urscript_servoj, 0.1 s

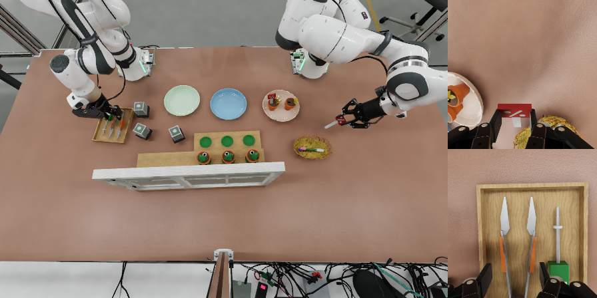R joints 15 -8 -24 -170 -11 167 7, 340 -561 66, 8 -1 -100, -9 -100 0, 62. L joints 109 -71 -83 -137 -75 75 -60, 402 554 138, -12 -41 -90, 79 51 -34, 39. Camera 823 26 935, -33 -2 -94, 0 100 -2
servoj([0.2562, -0.1412, -0.4263, -2.9676, -0.1973, 2.9080, 0.1210]) # right
rq_move(76) # right
servoj([1.9098, -1.2368, -1.4567, -2.3901, -1.3133, 1.3007, -1.0441]) # left
rq_move(142) # left

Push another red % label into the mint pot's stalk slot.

servoj([1.7485, -1.3100, -1.4014, -2.4130, -1.2627, 1.3137, -1.2815]) # left
rq_move(171) # left
